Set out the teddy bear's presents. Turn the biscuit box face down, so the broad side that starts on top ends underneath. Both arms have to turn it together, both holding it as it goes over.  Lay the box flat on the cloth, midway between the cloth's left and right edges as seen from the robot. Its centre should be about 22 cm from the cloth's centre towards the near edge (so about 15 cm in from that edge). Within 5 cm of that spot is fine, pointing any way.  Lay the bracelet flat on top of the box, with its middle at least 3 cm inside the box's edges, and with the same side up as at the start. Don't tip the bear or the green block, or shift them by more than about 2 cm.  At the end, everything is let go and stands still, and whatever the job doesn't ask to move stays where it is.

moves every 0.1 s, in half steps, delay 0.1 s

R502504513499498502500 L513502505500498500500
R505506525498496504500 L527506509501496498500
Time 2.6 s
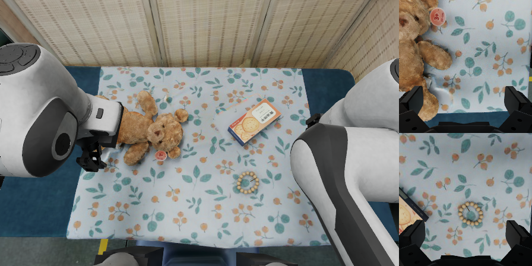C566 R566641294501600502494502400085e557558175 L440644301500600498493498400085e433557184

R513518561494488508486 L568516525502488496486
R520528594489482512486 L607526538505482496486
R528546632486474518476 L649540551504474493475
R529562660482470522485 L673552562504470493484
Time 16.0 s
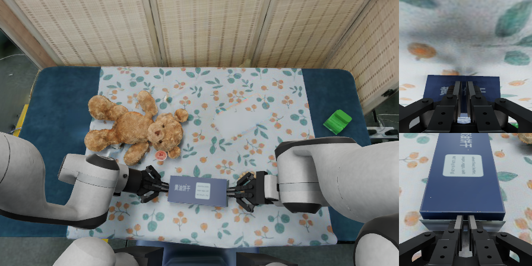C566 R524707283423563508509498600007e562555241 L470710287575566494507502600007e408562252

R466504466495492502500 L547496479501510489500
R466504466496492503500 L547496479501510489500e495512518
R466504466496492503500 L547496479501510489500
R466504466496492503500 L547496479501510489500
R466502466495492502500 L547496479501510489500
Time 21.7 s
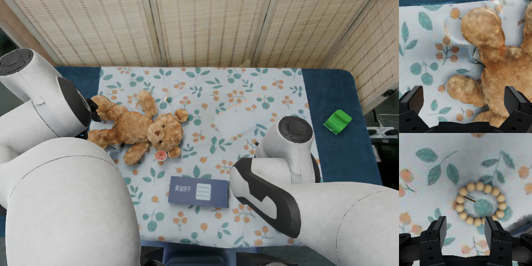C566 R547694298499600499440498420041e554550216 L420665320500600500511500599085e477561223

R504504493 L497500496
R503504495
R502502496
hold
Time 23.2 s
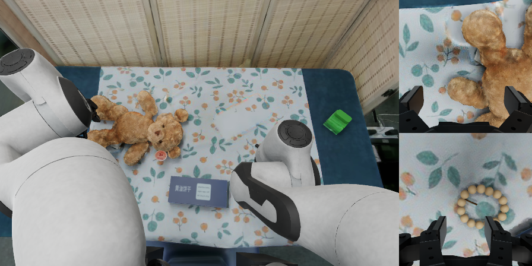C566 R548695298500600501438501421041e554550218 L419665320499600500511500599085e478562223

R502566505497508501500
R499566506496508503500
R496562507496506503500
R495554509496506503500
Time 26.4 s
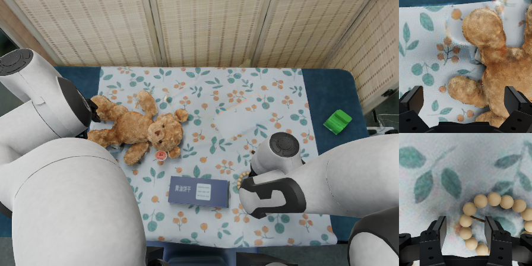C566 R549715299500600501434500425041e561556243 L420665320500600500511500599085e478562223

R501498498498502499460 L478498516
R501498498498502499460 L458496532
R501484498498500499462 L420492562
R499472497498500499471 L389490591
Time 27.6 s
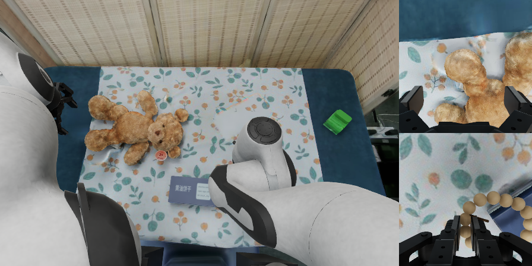C566 R529692298500600500434500425012e551550217 L400664332502600499511501599085e460556240

R363514460 L492494523
R378544465 L491494522502498505500
R418556480 L489494521502498505500
R447562493 L489494521502498505500
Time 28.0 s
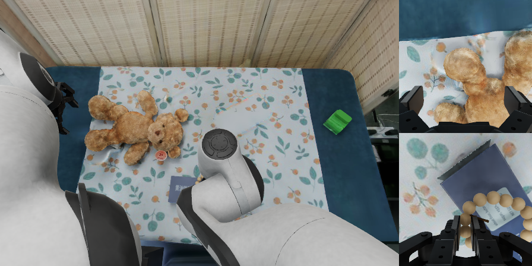C566 R508692292502600502434503425012e548551214 L401664332502600499512501599085e460556240

R475550500495502504490 L491494522503498504500
R490538506 L491494522503498504500
R496522507 L491494522503498504500
R498510508 L491494522503498504500
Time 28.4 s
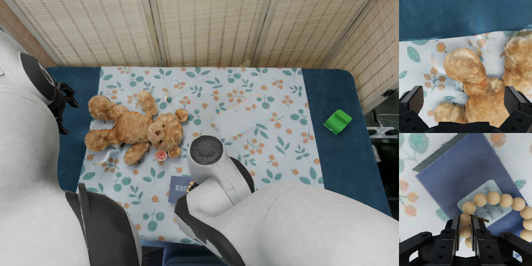C566 R504698290501600500434501425012e547552225 L400664332502600499512501599085e460556240

R501504507 L491494522503498504500
R502500505 L492494520
R502500505 L496498516
R503500504 L498500508
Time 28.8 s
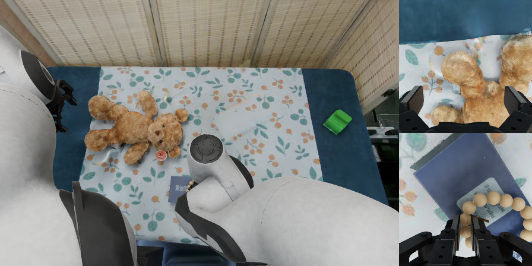C566 R503699291500600500434500425012e548552227 L399663334500600499512501599085e458556240

R503502504 L498502504
R504502505
R504502505
R503502504
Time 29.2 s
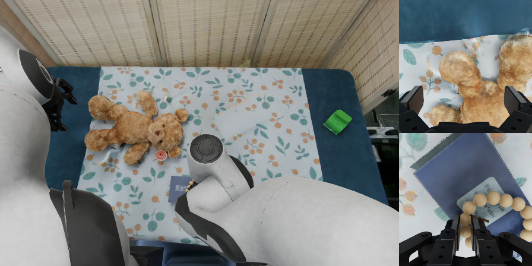C566 R503699291500600500434500425012e548552227 L399663335501600500511500599085e457556240

R503502504
R503502504
R503502504
R503502504
R504502502
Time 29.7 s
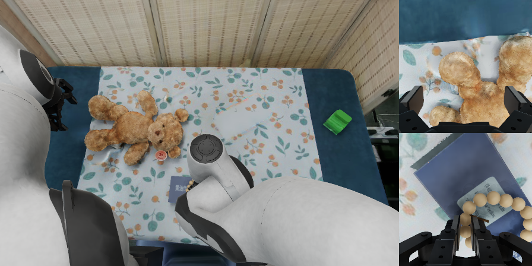C566 R503699291500600500433500425012e548552227 L399663335500600500511500599085e457556241

hold
hold
hold
hold
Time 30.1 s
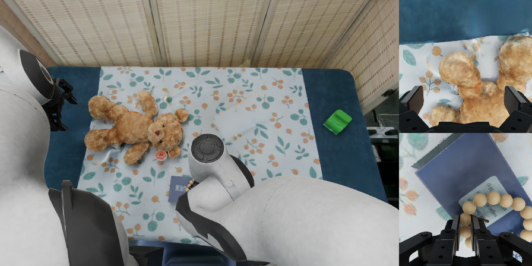C566 R503699291500600500433500426012e548552227 L399663335500600500511500599085e457556241

R501512494
R503524490
R503528490
R502528492
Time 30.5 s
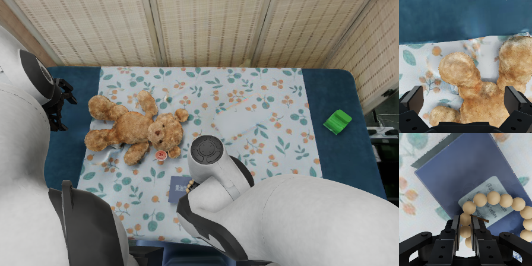C566 R503700291500600501434501425012e548552228 L399663335500600500511500599085e457556241

R503520495500502500526
R503512499500502500526
R504506500500502500526
R503504499498502499517
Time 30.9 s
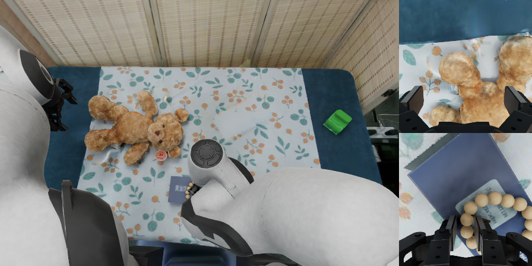C566 R503703290500600501434501425025e549553232 L399663335500600500511500599085e457556241

R503502499498502499508
hold
hold
hold
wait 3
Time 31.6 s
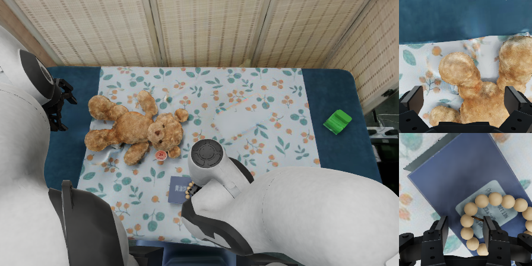C566 R503703290500600500434500425038e549553232 L399663335500600500511500599085e457556241

hold
R499486497
R497470496
R497436496
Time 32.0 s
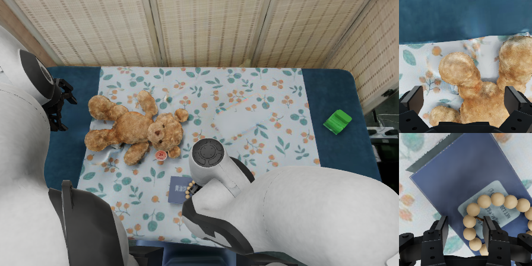C566 R504703291500600500433500426038e549553231 L399663335500600500511500599085e457556241

R499402497
R502366496504496497513
R505340496506494497513
R506342492508494497529
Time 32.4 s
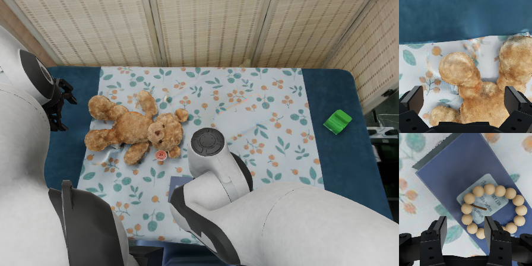C566 R502693291499600497431497428045e547551220 L399663335500600500511500599085e457556241

R509354491507494499521
R510392489504494500534
R509424487502494501527
R507458488499496502518
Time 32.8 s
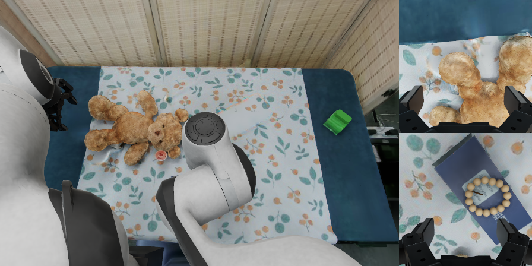C566 R503673292501600501432501427071e548551200 L399663335500600500511500599085e457556241

R503480486498496504510
R500492487498496504500
R498496487498494504500
R498496487498494504500
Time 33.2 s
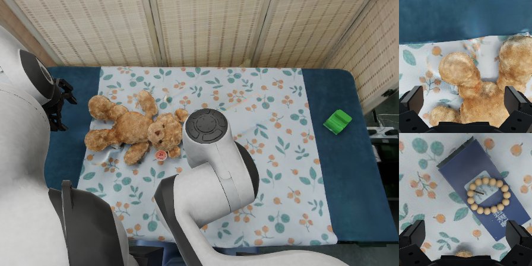C566 R504670292502600501432502427085e548552196 L399663335500600500511500599085e457556241

R498496487498494504500
R498496487498496504500
R499496488
R499496488
R499496488
R499496488
R498496487
R499496488
R503496490
R504496493
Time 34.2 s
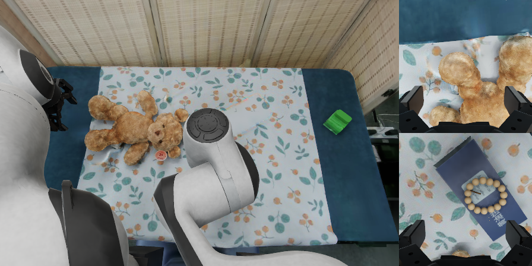C566 R503670291500600500432500427085e548552196 L399663335500600500511500599085e457556241

R504496493
R504496493
R504498493
R504498493
R504498493
R504498493
R504498493
R504498493
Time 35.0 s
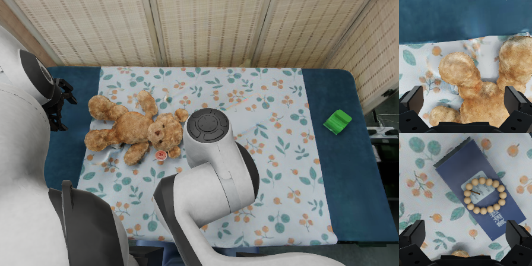C566 R503670291500600500433500426085e548552195 L399663335500600500511500599085e457556241

R505498496
R504498497
hold
hold
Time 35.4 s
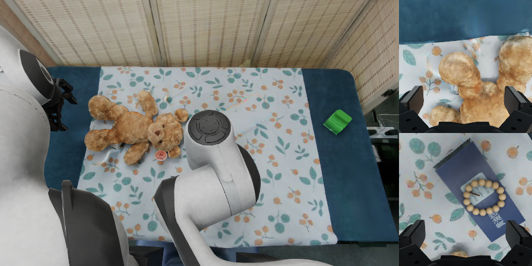C566 R503669290500600501433501426085e548552194 L399663335500600500511500599085e457556241

hold
hold
hold
hold
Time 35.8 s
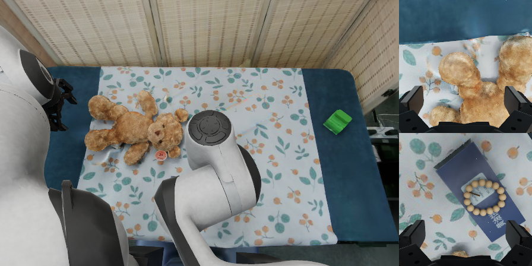C566 R504669290500600501433501426085e548552193 L399663335500600500511500599085e457556241

hold
hold
hold
hold
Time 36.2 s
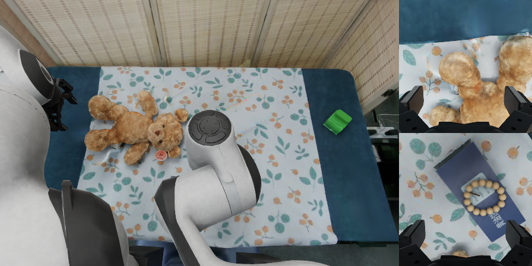C566 R504669290500600501433501426085e548552193 L399663335500600500511500599085e457556241

hold
hold
hold
hold
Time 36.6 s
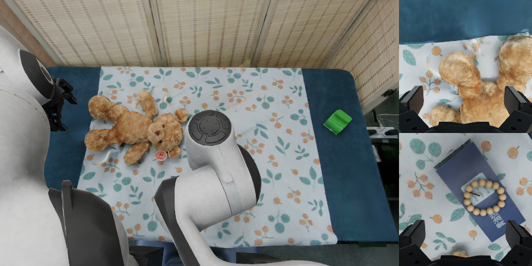C566 R504669290500600501433501426085e548552193 L399663335500600500511500599085e457556241

done
